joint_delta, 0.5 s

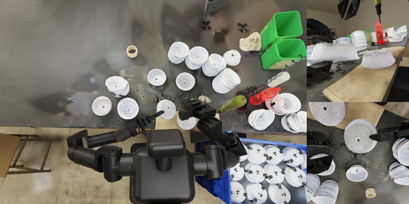R joints -7 -44 15 -157 54 41 97, 364 -164 224, 50 30 -82, 81 18 56, 15. L joints -29 63 -83 -132 -65 17 1, 327 -31 114, 51 -83 -22, 6 29 -96, 44. Camera 58 48 1215, 30 -1 -95, -2 -100 1

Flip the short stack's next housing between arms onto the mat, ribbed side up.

R500500500500500500500501 L526517482523551449555456
